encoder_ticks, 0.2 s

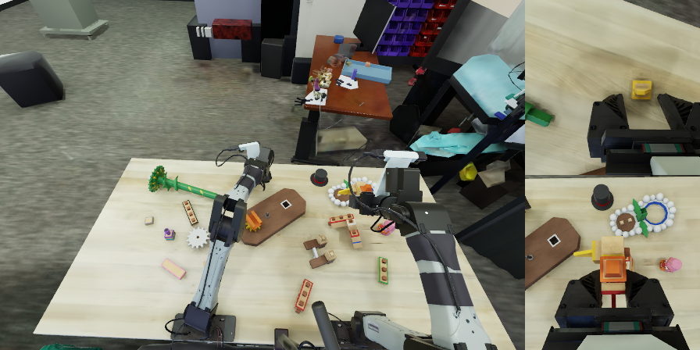R joints 1 73 85 -62 0 0, 339 -244 262, 64 1 -77, 1 -100 0, 31. L joints -18 145 131 -52 -18 -32, 582 124 30, 46 17 -87, 32 -95 -2, 57. Camera -58 76 865, 63 1 -78, 4 -100 2
2060,2877,3016,1339,2052,2049,31,1845,3695,3536,1459,1847,1686,57

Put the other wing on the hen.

2060,2877,3016,1339,2052,2049,0,1849,3709,3541,1480,1851,1691,57
